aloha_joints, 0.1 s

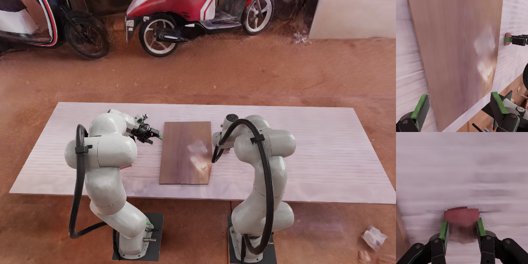R joints 9 22 2 -133 -1 155 11, 510 -212 17, -1 0 -100, 5 -100 0, 44. L joints -28 10 37 -134 -56 118 49, 481 234 144, 0 -66 -75, 1 -75 66, 90. Camera -195 -36 1254, 56 1 -83, 3 -100 0
[-0.493, 0.170, 0.652, -2.341, -0.972, 2.064, 0.855, 0.99, 0.149, 0.392, 0.027, -2.318, -0.022, 2.704, 0.186, 0.49]

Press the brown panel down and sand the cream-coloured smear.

[-0.493, 0.174, 0.652, -2.335, -0.970, 2.062, 0.853, 1.00, 0.149, 0.389, 0.028, -2.322, -0.022, 2.704, 0.187, 0.14]
